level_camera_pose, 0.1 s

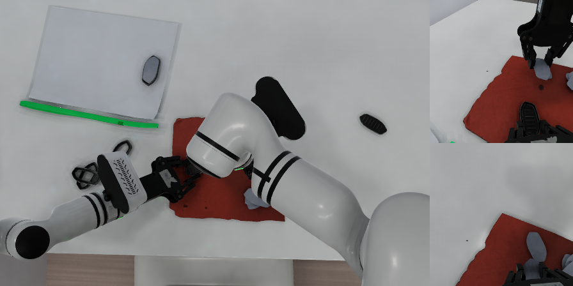R -58 786 46, 0 100 0, 53 0 -85, 25. L -171 821 20, 60 73 33, 49 0 -87, 29. Camera 843, -14 99 9, 99 14 0
R485697262500600500553500415025 L457705255560573533549500413029

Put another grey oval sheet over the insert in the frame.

R478696261500600500552500414019 L457706255559574533548500412019
